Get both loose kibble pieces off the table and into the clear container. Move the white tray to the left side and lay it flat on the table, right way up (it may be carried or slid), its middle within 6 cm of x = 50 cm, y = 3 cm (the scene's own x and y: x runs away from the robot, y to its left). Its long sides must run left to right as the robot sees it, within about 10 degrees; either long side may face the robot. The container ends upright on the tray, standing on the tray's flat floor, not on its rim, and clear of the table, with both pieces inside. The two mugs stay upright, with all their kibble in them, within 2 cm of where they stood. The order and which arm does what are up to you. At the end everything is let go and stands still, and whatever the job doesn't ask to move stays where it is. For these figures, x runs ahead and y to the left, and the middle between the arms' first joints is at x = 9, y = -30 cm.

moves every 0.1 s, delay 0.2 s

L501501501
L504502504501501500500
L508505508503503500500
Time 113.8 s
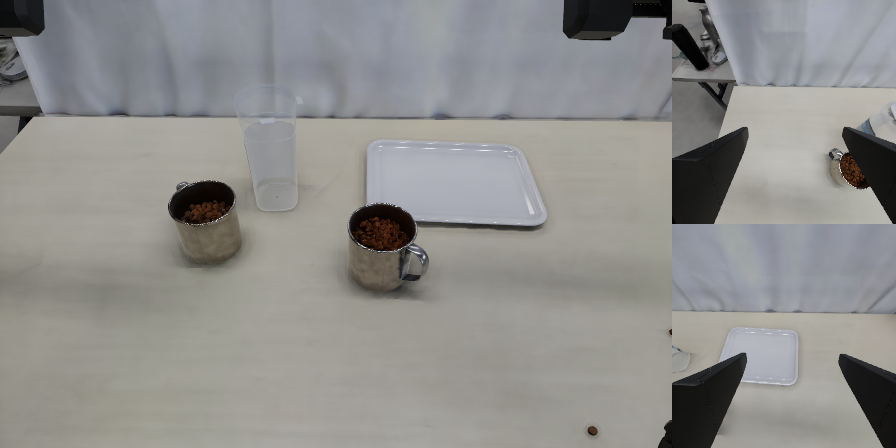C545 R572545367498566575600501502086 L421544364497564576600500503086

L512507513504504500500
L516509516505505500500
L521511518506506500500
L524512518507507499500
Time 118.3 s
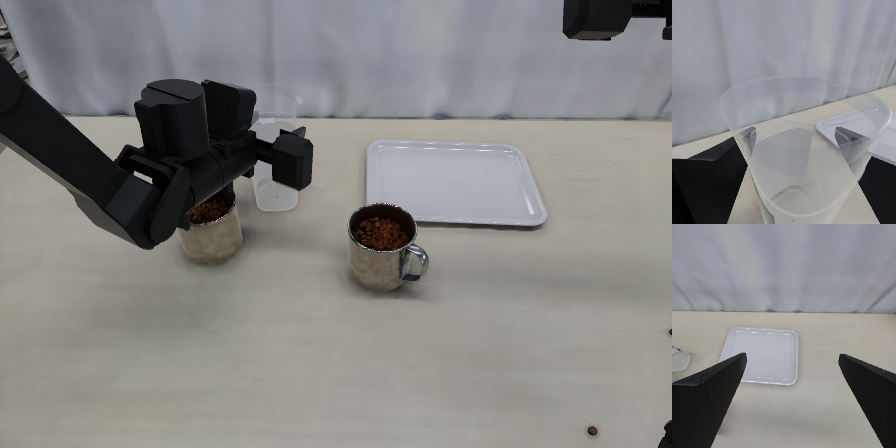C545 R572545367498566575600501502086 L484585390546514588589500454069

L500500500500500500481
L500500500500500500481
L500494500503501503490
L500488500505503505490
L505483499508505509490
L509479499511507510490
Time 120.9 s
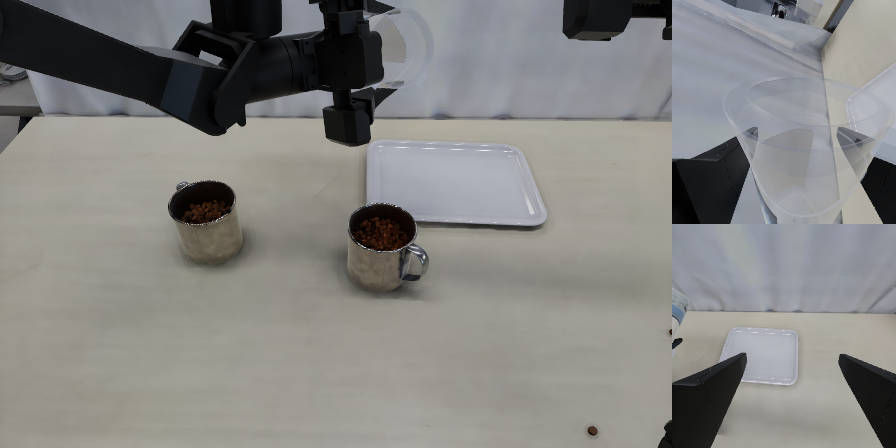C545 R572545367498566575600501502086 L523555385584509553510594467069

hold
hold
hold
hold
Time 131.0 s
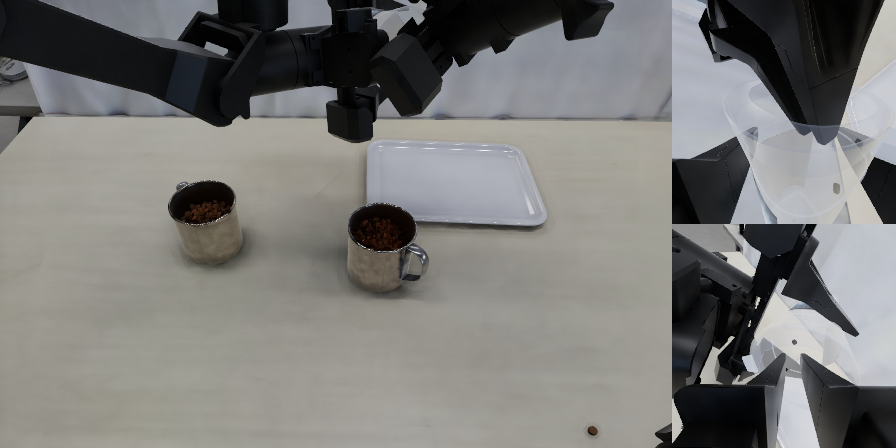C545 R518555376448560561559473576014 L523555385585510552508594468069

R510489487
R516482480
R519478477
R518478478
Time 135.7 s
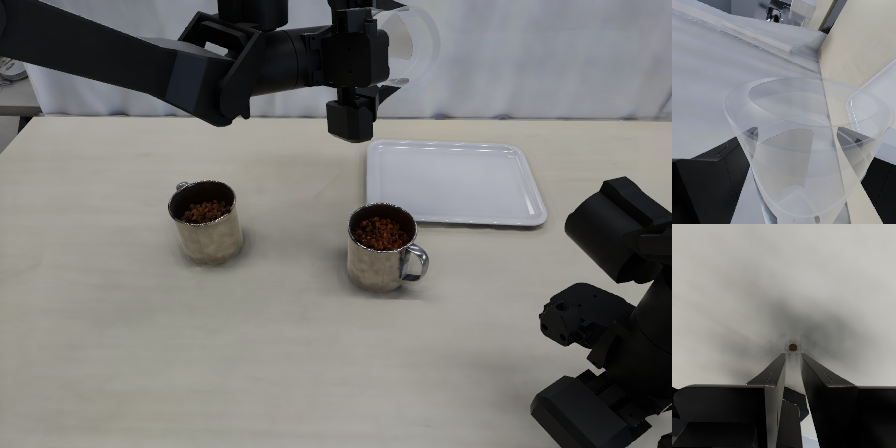C545 R567610298503600493586501551014 L523555385585510552508594468069

R500505500500500500506
R500504501
R500505500
R500505501
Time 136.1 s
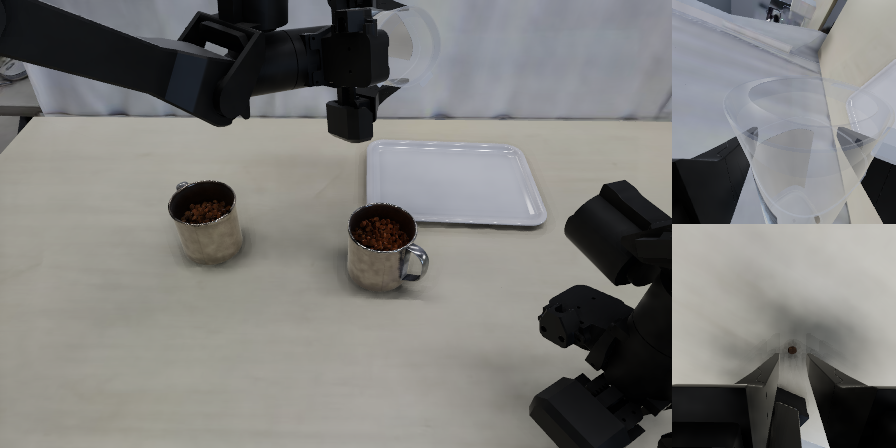C545 R568611298502600494586501551025 L523555385585510552508594468069

R500505500
R500504500
R500504500
R500504501
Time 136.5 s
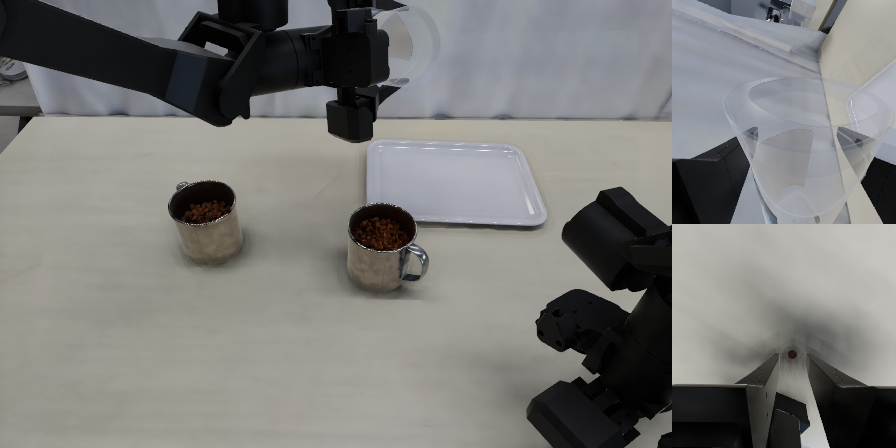C545 R568613298502600494586501550025 L523555385585510552508594468069

R500504500
R500504500
R500502500
hold
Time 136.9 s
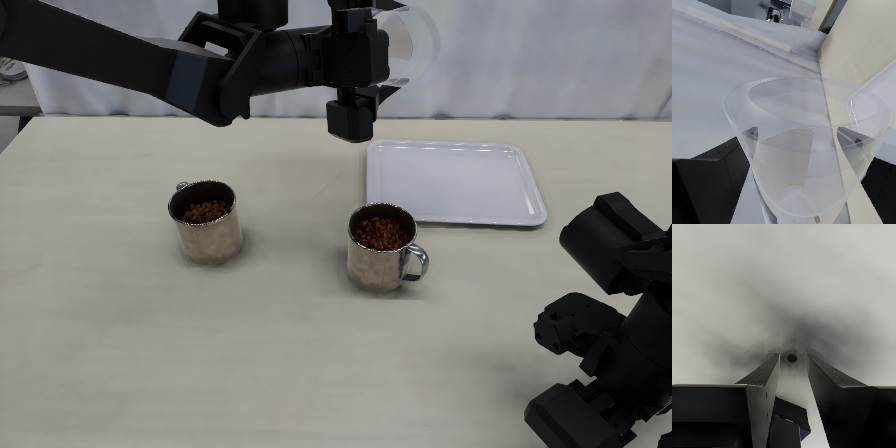C545 R568615298502600494586501551025 L523555385585510552508594468069

hold
hold
R500501500500500500481
R500501499500500500481
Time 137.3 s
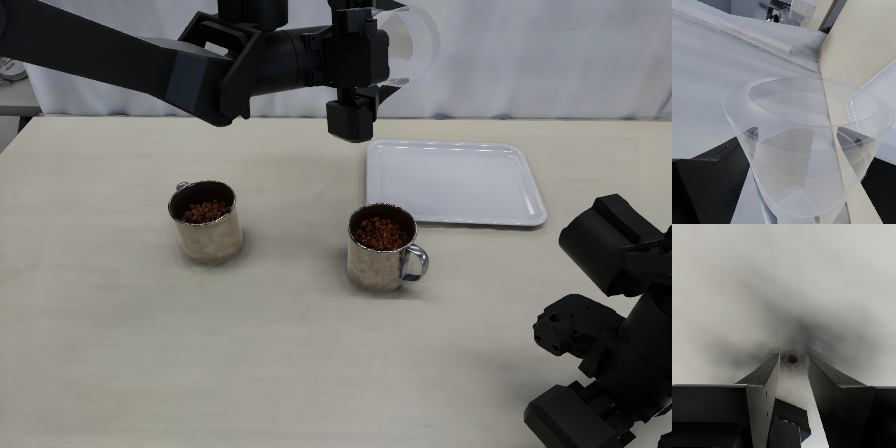C545 R568615298502600494586501550025 L523555385585510552508594468069

R500500499500500500494
hold
hold
hold
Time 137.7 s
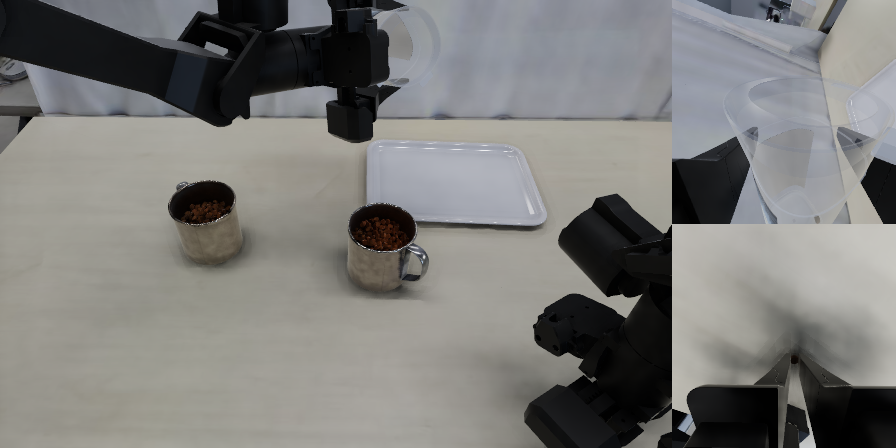C545 R568615299503600494586500551006 L523555385585510552508594468069

R498494504503498502506
R496488508506497503500
R490476519511495505500
R486468527514493506500
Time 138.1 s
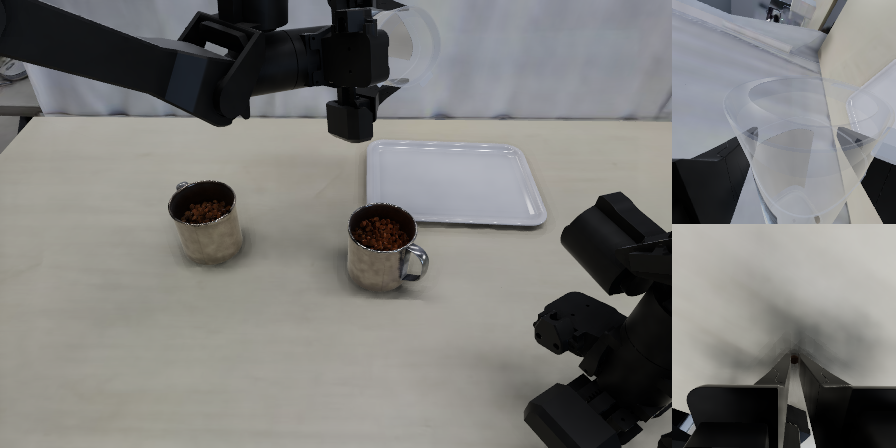C545 R567613300500600498585501552006 L523555385585510552508594468069

R481462536516492507500
R478460540515492507500
R476459542515493507500
R476460542515493506500
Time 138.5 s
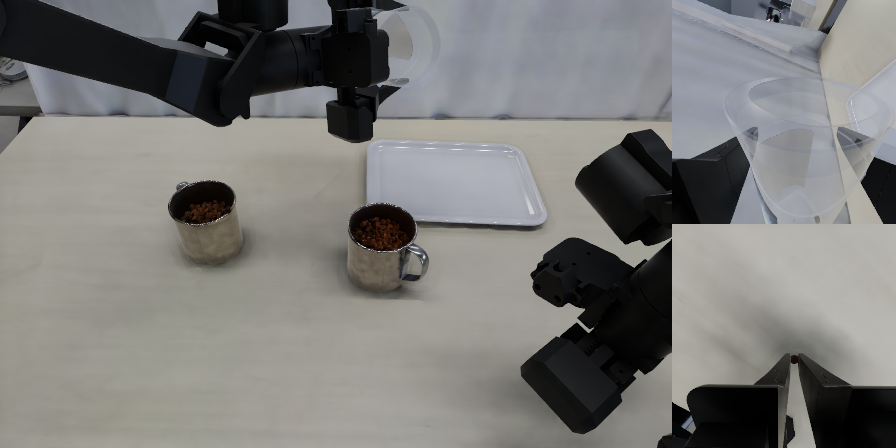C545 R560599312490598516580498560006 L523555385585510552508594468069

R476460541515492506500
R476460541515492507500
R475459542516492507500
R476459542516493507500
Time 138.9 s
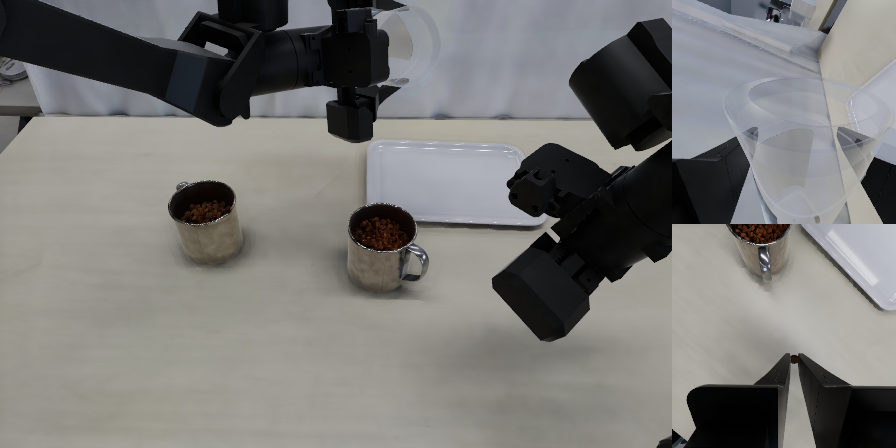C545 R549584329478592534573493568006 L523555385585510552508594468069

R476459542515493507500
R476460541515492507500
R476460541515492506500
R475459541515492506500
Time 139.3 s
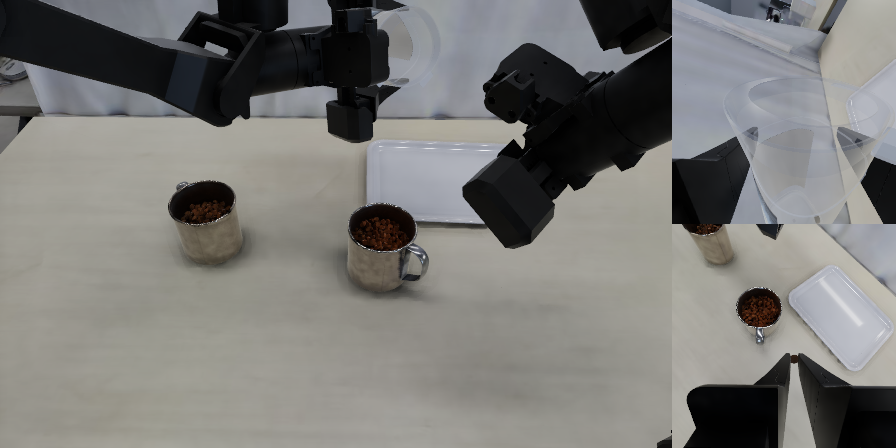C545 R538567347463579550566485573006 L523555385585510552508594468069

R477459541515493507500
R478461539514493507500
R482469532511495505500
R485475525509496503500
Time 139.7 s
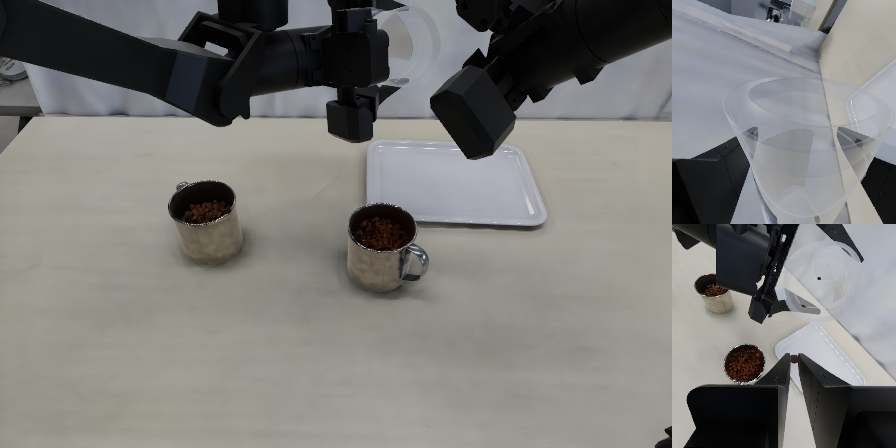C545 R529553361452566558561478576006 L523555385585510552508594468069

R493487513505498502500
R499495505
hold
hold
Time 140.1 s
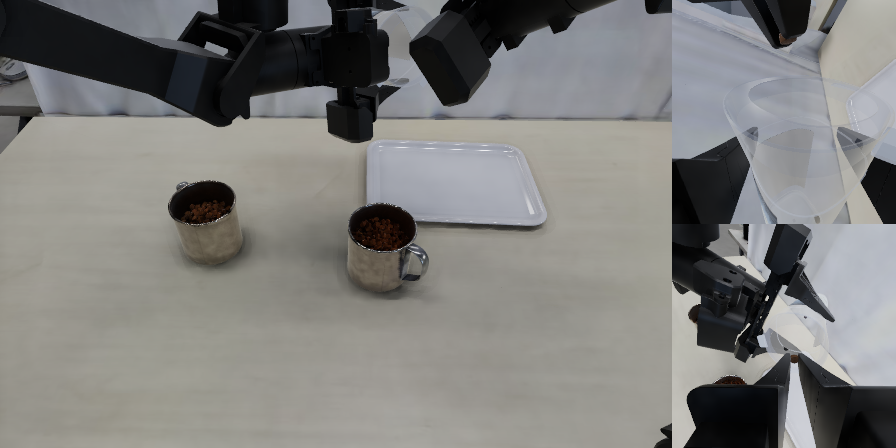C545 R525548367447559561559474577006 L523555385585510552508594468069

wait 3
R493506509
R480521526
R477527530
R487517516
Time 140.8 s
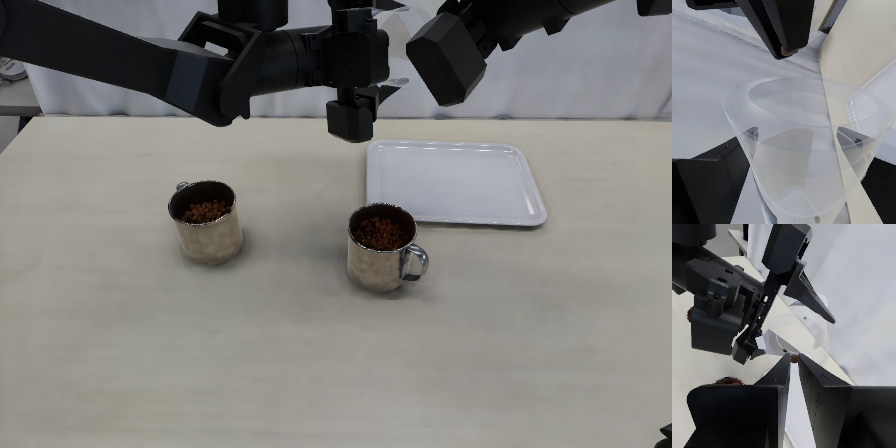C545 R522551372447559561559474577006 L523555385585510552508594468069

R497504503
hold
hold
hold
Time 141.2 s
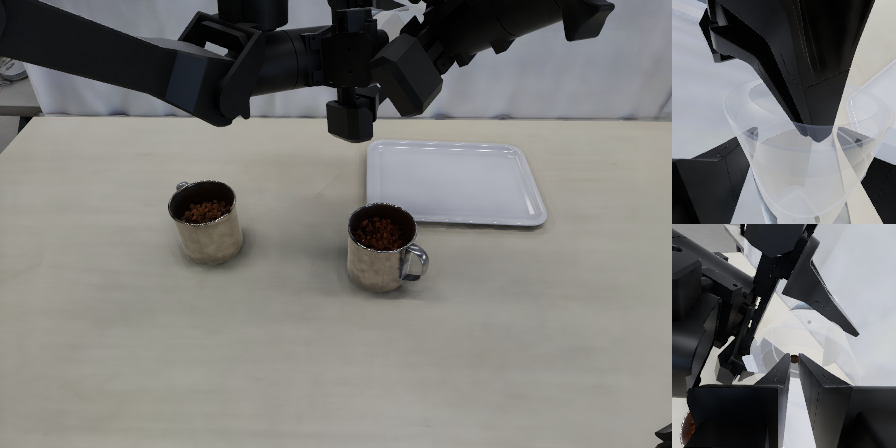C545 R518555376447559561559473576006 L523555385585510552508594468069

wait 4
R500500500500500500514
R500500500500500500508
hold
R500499500500500500495
R500500501
hold
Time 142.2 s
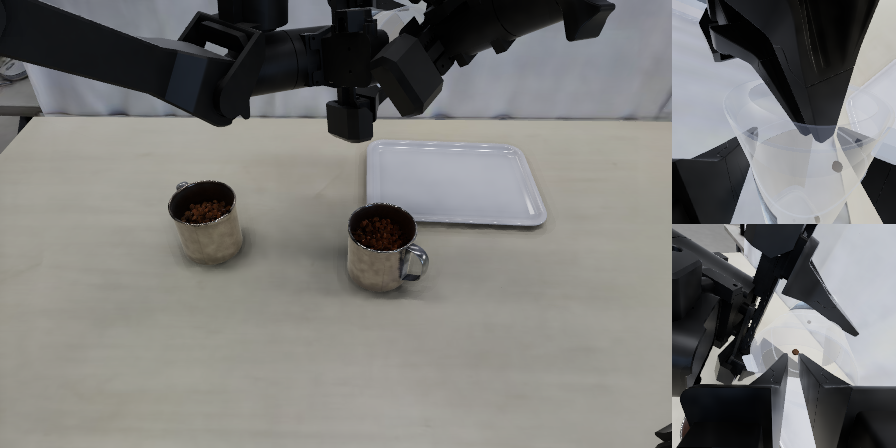C545 R518555376448559561559473576012 L523555385585510552508594468069

hold
hold
R506494494
R510488487
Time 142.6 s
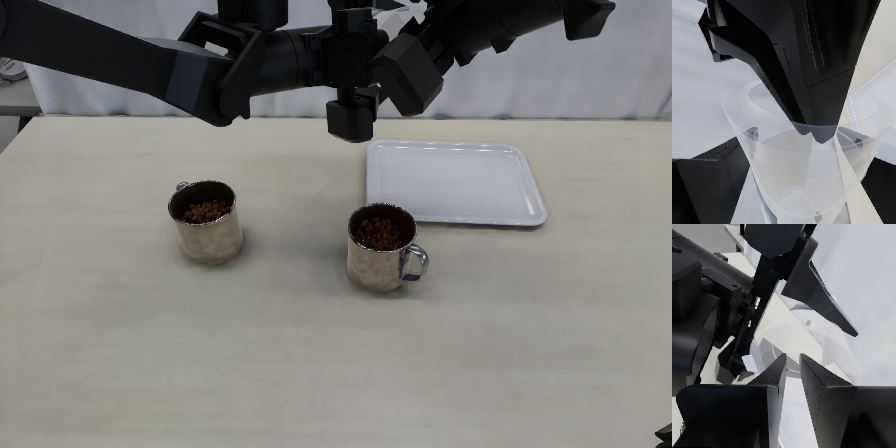C545 R518555376447559561559473576012 L523555385585510552508594468069

R516482480
R518479476
R518478477
R515477480
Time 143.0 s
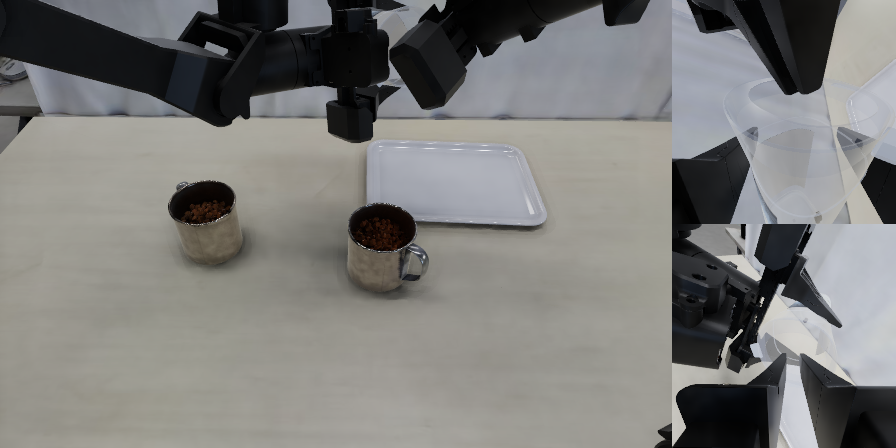C545 R524549369448559561559474576012 L523555385585510552508594468069

R509487489
R503496496
hold
hold
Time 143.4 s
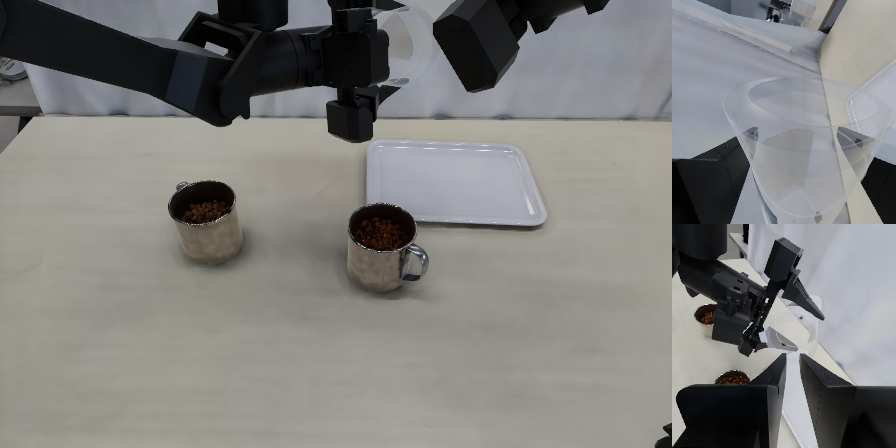C545 R529543364448559561559474576012 L523555385585510552508594468069

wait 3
L498501501499499499490
L488503508497496498490
L475506517492491495490
L461508525488487492490
L449511529485483490490
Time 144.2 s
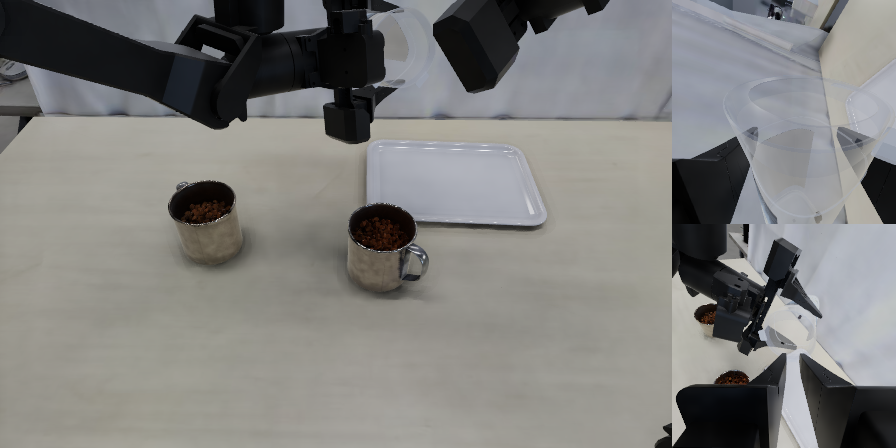C545 R528543364447559561559474576012 L517557389581510558515591463069

L437513531484480487490
L428514531483478484490
L421516528482476481490
L415516523482474478490
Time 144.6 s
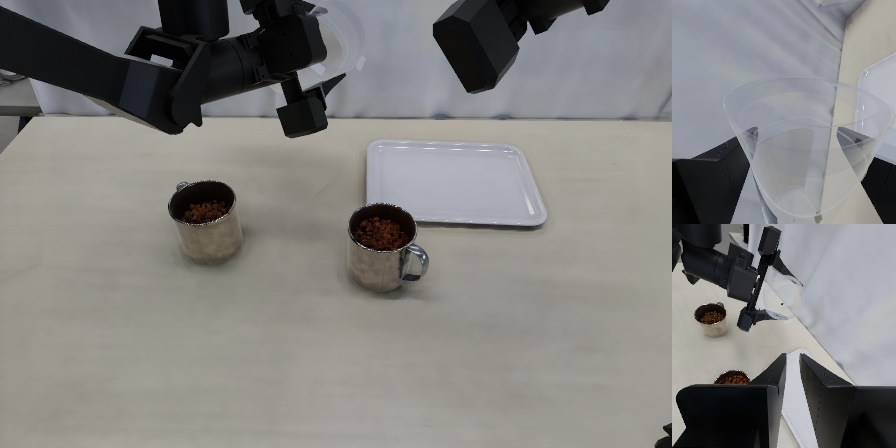C545 R528543364447559561559474576012 L495562399566511574540579453069

L412517517484473476490
L411516511486473475490
L412516505489474475490
L417515498491475475490
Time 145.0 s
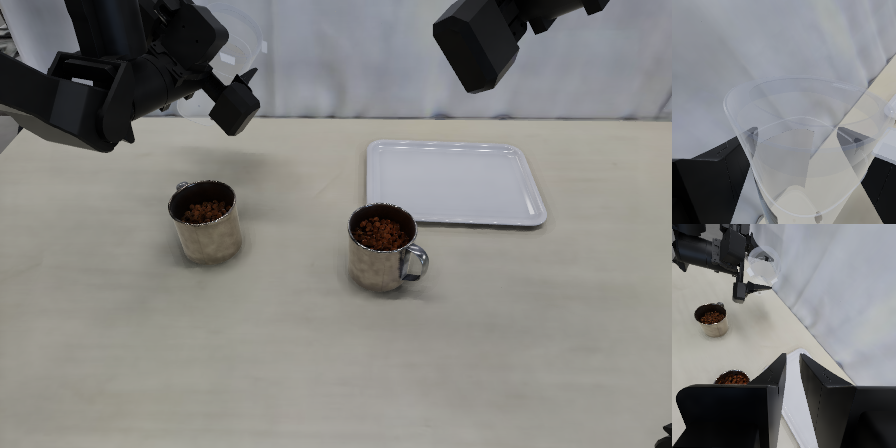C545 R528543364447559561559474576012 L460568406537513592578550462069

L423514492494476476490
L431512489496478478490
L442511487497481480490
L453508487499484484490
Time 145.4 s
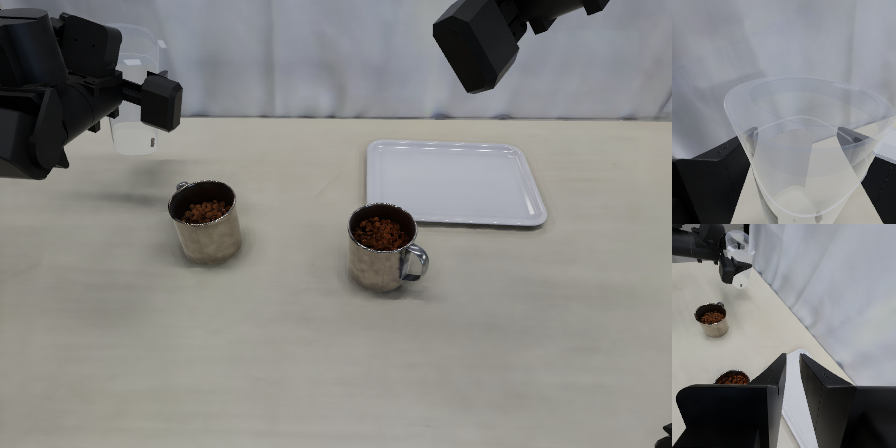C545 R528543364447559561559474576012 L428574403507514599598518490069

L466506489500489488490
L480503493500493493490
L492501497500497497490
hold
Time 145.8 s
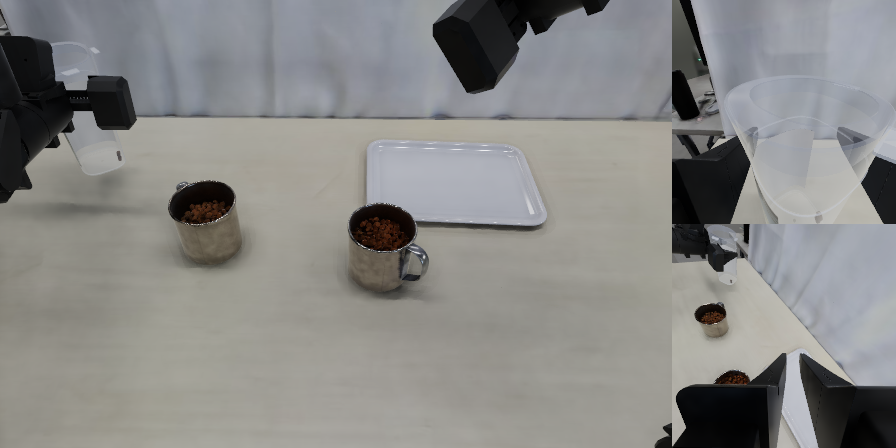C545 R528543364447559561559474576012 L414576398492515599600501508069

hold
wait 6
R504507505497502500500
R517525520489509502500
R535550537480518506500
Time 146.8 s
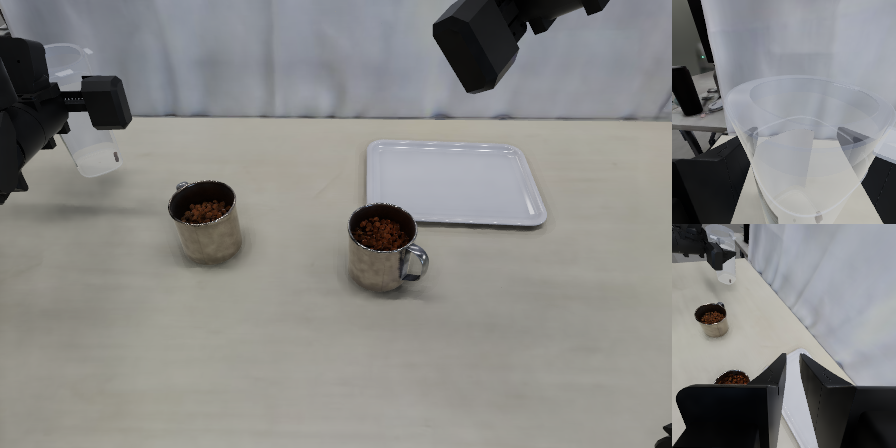C545 R529544365448560561559474576012 L414576398492515599600500508069

R554572545472527510500
R571588543467533513500
R581595531465536515500
R582594516467537517500
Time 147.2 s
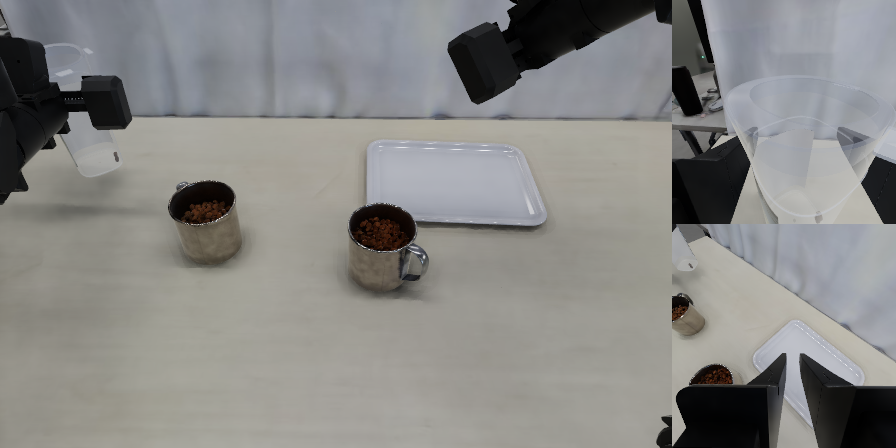C545 R548570381460575552583506555012 L414576398492515599600500508069

R575583503472534517500
R557565495478528514500
R534540493486517509500
R513516497495507504500
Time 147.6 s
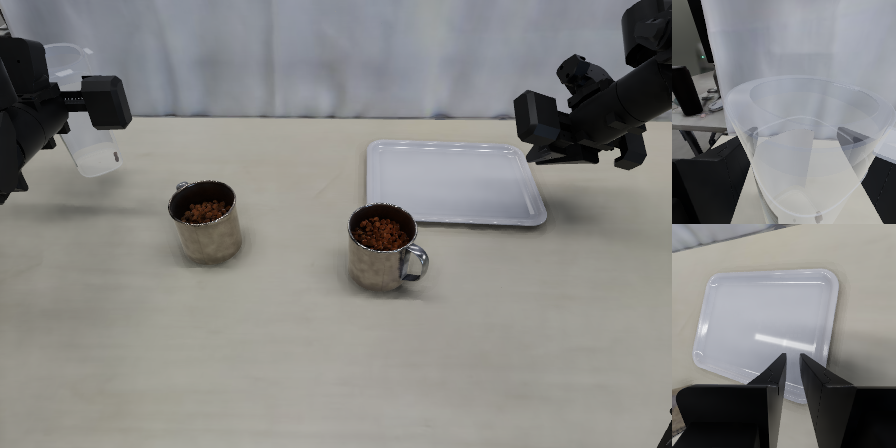C545 R577603384464586536592538502012 L414576398492515599600500508069

R502502500
hold
hold
hold
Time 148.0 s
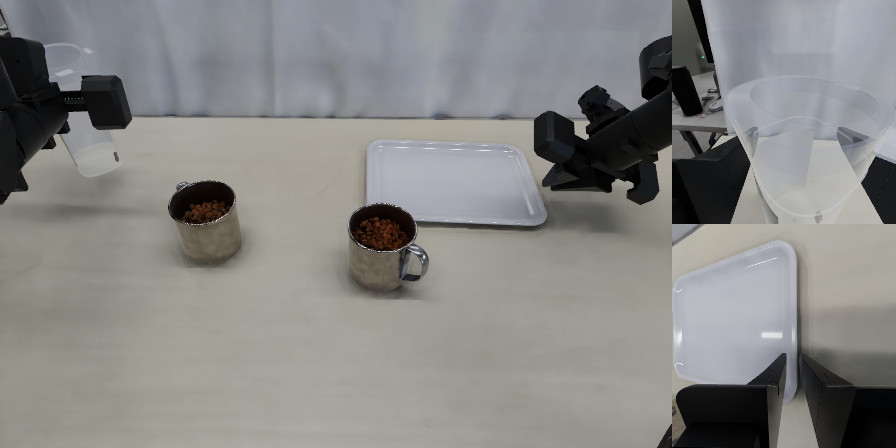C545 R580607383463586534591541494012 L414576398492515599600500508069

R500501501500500500508
R499502502500500500508
R499503503
R499504503
R499503504
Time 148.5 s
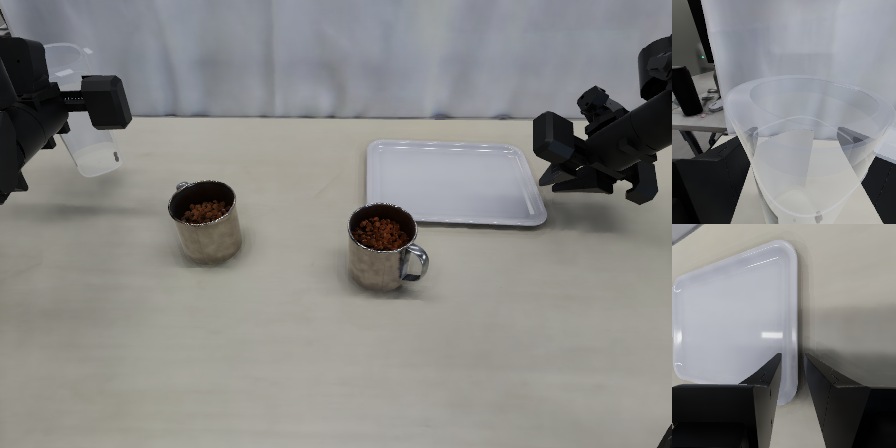C545 R580608383463586534591541495021 L414576398492515599600500508069

R499504503
R499504503
R499504503
R499503504
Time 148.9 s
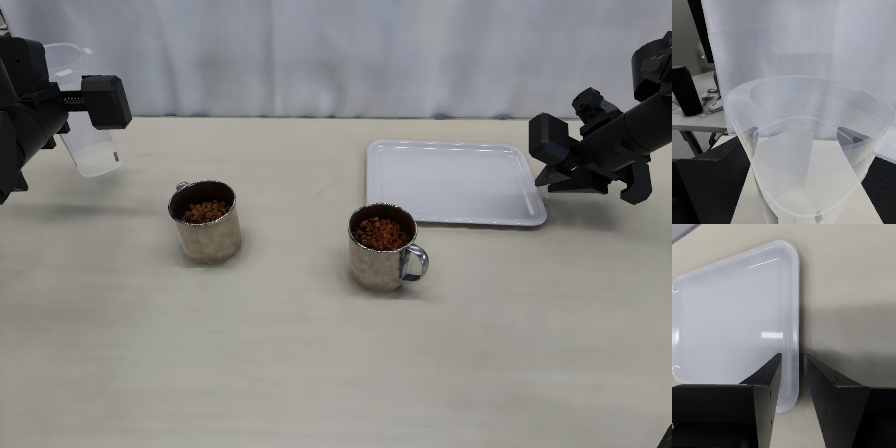C545 R580609385463586534591541495021 L414576398492515599600500508069

R499503503
R499503503
R499505503
R498503502
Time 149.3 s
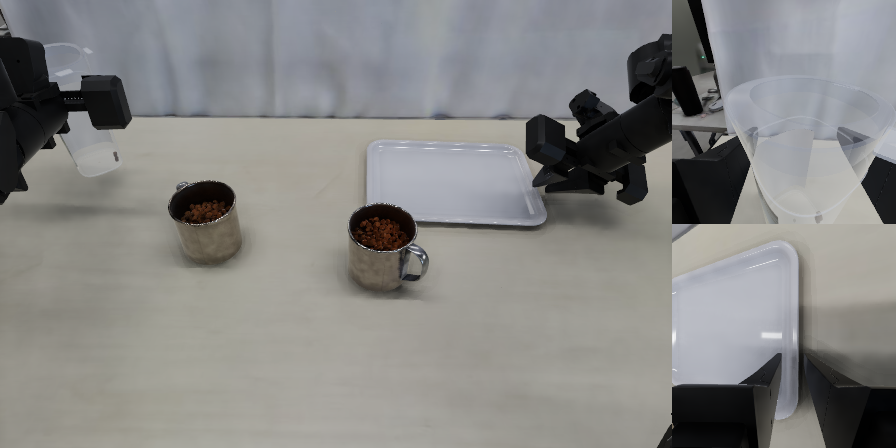C545 R579610386463586534591541495021 L414576398492515599600500508069

R498503501
R498502501
R498503500
R497504500
